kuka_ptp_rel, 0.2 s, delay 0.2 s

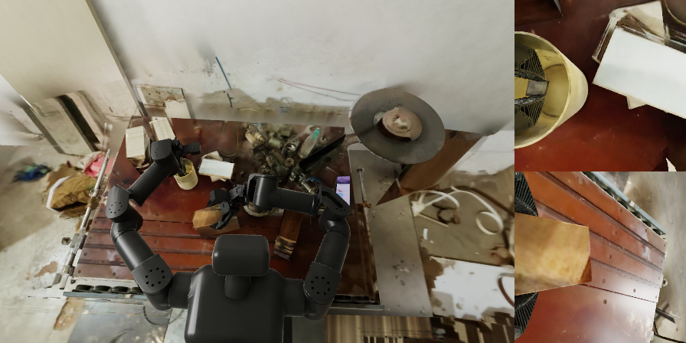R joints -77 -24 79 -112 -52 47 35, 317 172 146, -22 68 -70, 95 31 0, 79. L joints -79 47 -77 -77 -5 43 -83, 565 335 90, 4 -6 -100, -97 -26 -3, 17. Camera -81 -49 1307, 49 2 -87, 5 -100 1

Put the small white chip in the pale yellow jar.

R: PTP_REL {A1 0.53, A2 -0.04, A3 0.51, A4 0.17, A5 0.55, A6 -0.47, A7 -0.12}
R: GRIP(37.4)
L: PTP_REL {A1 0.69, A2 -1.17, A3 -0.62, A4 1.63, A5 -0.27, A6 -0.65, A7 0.71}
L: GRIP(0.0)
